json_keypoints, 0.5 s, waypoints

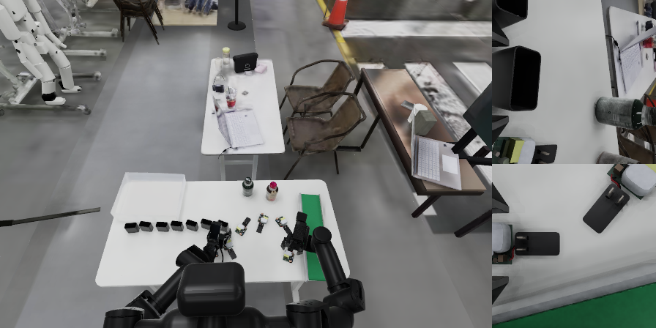R 401 -329 39, 0 0 -100, -37 -93 0, 63. L 525 11 20, 82 -24 -52, -29 -96 0, 71. Camera -62 -56 1307, 62 -4 -78, -3 -100 3
{"right": {"points": [400.7, -329.6, 158.8, 416.3, -290.7, 38.8, 385.5, -368.1, 38.7]}, "left": {"points": [426.4, 40.5, 82.7, 511.7, -32.3, 20.4, 537.7, 54.6, 20.3]}}

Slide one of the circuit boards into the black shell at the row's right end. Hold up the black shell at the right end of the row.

{"right": {"points": [402.4, -328.1, 143.9, 418.0, -289.1, 24.1, 387.3, -366.3, 23.8]}, "left": {"points": [429.5, 41.5, 83.6, 511.0, -35.6, 21.8, 541.7, 48.6, 22.3]}}
